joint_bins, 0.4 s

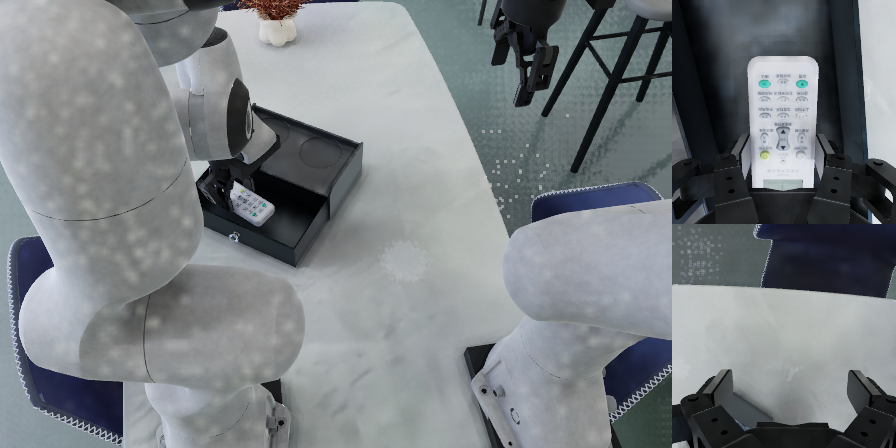R joints 1 -41 0 -154 -1 113 44, 326 -228 319, -1 -1 -100, -100 -3 1, 85. L joints -12 7 5 -156 -3 164 87, 395 188 59, 0 0 -100, -70 71 0, 47. Camera -245 110 816, 58 -9 -81, -15 -99 0

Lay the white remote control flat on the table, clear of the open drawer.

128 128 128 128 128 128 128 255 128 103 129 126 136 104 122 22
